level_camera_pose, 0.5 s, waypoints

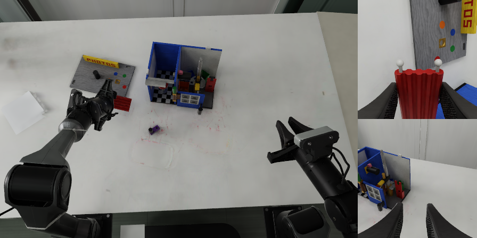R 262 653 227, -28 38 88, 95 1 30, 25. L -218 874 384, 9 84 53, 28 -54 80, 45. Camera 957, 1 94 35, 100 -1 0
R566663307472538588595501530025 L445718346509584553528446580045

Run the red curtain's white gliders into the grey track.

L448715350504571571561442554000
